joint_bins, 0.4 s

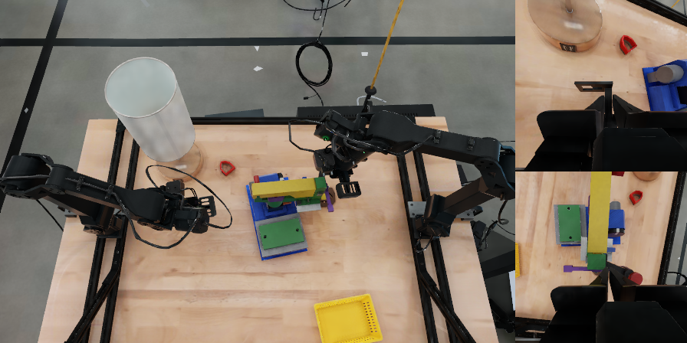R joints -19 86 77 -62 -5 -30, 98 -150 200, 2 31 -95, 98 18 8, 0. L joints -7 80 41 -40 -28 -101, 42 209 84, 44 -23 -87, 5 -96 28, 9. Camera -271 15 1049, 40 1 -92, 1 -100 -1

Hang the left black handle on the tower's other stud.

121 152 151 113 125 134 0 108 129 131 153 115 131 0
